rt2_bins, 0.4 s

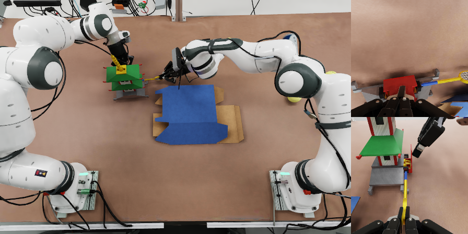R 526 110 47, -6 83 -55, 100 7 -1, 7. L 542 288 66, -49 -26 -83, 11 -97 23, 0. Camera -81 21 1039, 35 1 -94, 0 -100 -1

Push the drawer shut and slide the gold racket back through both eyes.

0 128 128 128 128 128 128 254 120 127 128 127 129 129 255
